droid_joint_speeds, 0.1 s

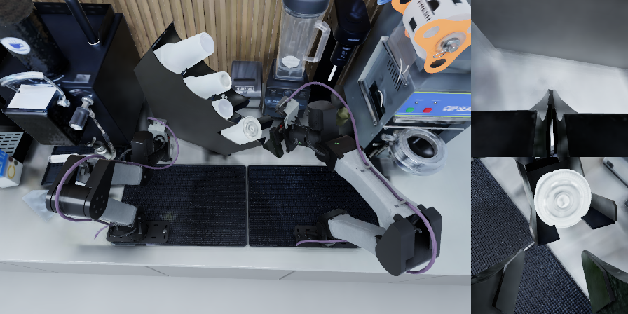R joints 22 61 46 -18 -29 -12, 264 -121 195, 50 72 -47, 80 -60 -8, 71. L joints -8 80 14 38 7 -2, 319 246 35, 85 -23 -47, -22 -97 8, 0. Camera -200 -10 892, 49 1 -87, 3 -100 1

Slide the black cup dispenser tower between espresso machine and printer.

[0.05, 0.03, -0.04, 0.12, 0.03, -0.01, 0.20, 0.01, 0.11, -0.01, 0.14, 0.02, -0.02, 1.00]
